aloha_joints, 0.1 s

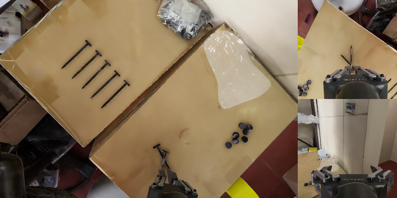R joints -104 59 70 135 42 -33 -22, 420 -334 205, 93 27 -25, 27 -96 0, 102. L joints 112 82 -66 -113 -8 -15 35, 404 32 90, 17 -4 -98, 18 98 -1, 13. Camera 596 150 729, -5 -12 -99, 1 -99 12
[1.957, 1.429, -1.148, -1.972, -0.139, -0.254, 0.605, 0.12, -1.822, 1.023, 1.230, 2.350, 0.736, -0.581, -0.390, 1.00]

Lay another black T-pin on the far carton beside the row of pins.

[2.003, 1.402, -1.170, -1.997, -0.106, -0.213, 0.633, 0.13, -1.822, 1.023, 1.230, 2.350, 0.736, -0.581, -0.390, 1.00]
